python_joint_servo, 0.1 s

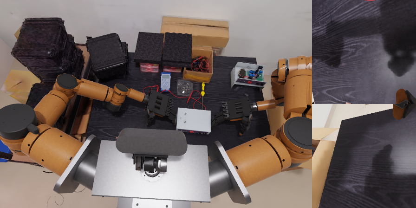R joints -11 50 74 72 -104 -94 16, 241 -459 86, -44 -30 -85, -54 -67 52, 145, tips -93 -47 167, -175 -200 127, -149 -222 125, -37 -90 44, -19 -109 35. L joints 17 77 17 -74 -20 -9 -51, 279 9 79, -15 34 -93, 47 -80 -37, 145, tips -96 48 166, -174 201 126, -146 221 127, -37 91 42, -18 109 35. Camera -141 -19 1194, 42 3 -91, 5 -100 -1
right.servo_j([-0.190, 0.865, 1.286, 1.250, -1.813, -1.647, 0.273])
right.gripper.move(0.145)
right.move_thumb(-0.093, -0.047, 0.167)
right.move_index(-0.175, -0.200, 0.127)
right.move_middle(-0.149, -0.222, 0.125)
right.move_ring(-0.037, -0.090, 0.044)
right.move_little(-0.019, -0.109, 0.035)
left.servo_j([0.305, 1.339, 0.304, -1.283, -0.356, -0.164, -0.893])
left.gripper.move(0.145)
left.move_thumb(-0.096, 0.048, 0.166)
left.move_index(-0.174, 0.201, 0.126)
left.move_middle(-0.146, 0.221, 0.127)
left.move_ring(-0.037, 0.091, 0.042)
left.move_little(-0.018, 0.109, 0.035)

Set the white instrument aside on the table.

right.servo_j([-0.202, 0.849, 1.280, 1.210, -1.828, -1.671, 0.290])
right.gripper.move(0.150)
right.move_middle(-0.149, -0.223, 0.126)
right.move_ring(-0.037, -0.090, 0.043)
left.servo_j([0.295, 1.381, 0.315, -1.236, -0.373, -0.175, -0.901])
left.gripper.move(0.150)
left.move_thumb(-0.095, 0.048, 0.166)
left.move_middle(-0.147, 0.222, 0.127)
left.move_little(-0.018, 0.109, 0.036)
